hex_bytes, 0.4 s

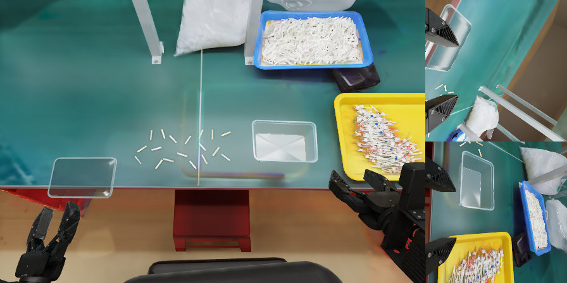R 303 696 174, -13 70 71, 99 13 6, 76. L -360 703 106, 4 25 97, 87 -48 9, 81. Camera 847, -2 94 35, 100 2 0

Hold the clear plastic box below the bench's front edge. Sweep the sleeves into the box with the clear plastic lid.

80D757A9D7A57359548846816698558A8B4138A7CD
